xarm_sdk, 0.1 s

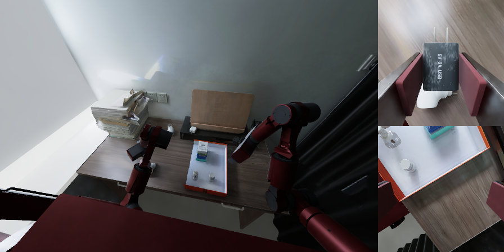R 483 -141 214, 21 19 -96, 84 -53 8, 92. L 475 334 111, 25 37 -90, 82 -57 0, 32. Base. Head 10 42. Camera 94 11 704, 73 13 -67, 18 -98 0
right.set_servo_cartesian([482.7, -141.2, 213.7, 175.2, -15.7, 59.2])
right.set_gripper_position(847)
left.set_servo_cartesian([475.4, 334.1, 110.6, -179.9, -26.4, 55.0])
left.set_gripper_position(296)
base.move(0.0, 0.0, 0.0)
head.move(10.1, 41.9)

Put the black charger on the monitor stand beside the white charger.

right.set_servo_cartesian([482.7, -141.4, 213.9, 175.2, -15.7, 59.1])
right.set_gripper_position(850)
left.set_servo_cartesian([541.7, 302.2, 115.6, -178.1, -28.1, 41.8])
left.set_gripper_position(241)
head.move(10.0, 41.9)
